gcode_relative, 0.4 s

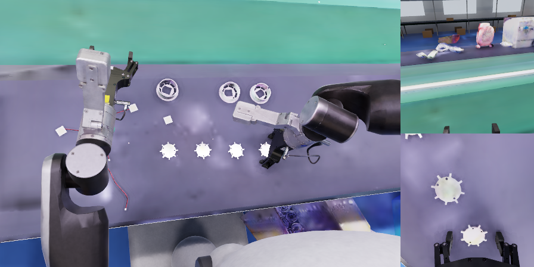R 274 -146 15, 0 0 -100, 88 -47 0, 69. L 465 234 147, 95 -14 -27, -15 -99 -2, 69. Camera 158 191 707, 23 -22 -95, -10 -98 20

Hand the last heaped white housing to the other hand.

T1 G91 G1 X11.9 Y-22.4 Z46.9 A1.4 B-0.8 C-4.8 S69.0
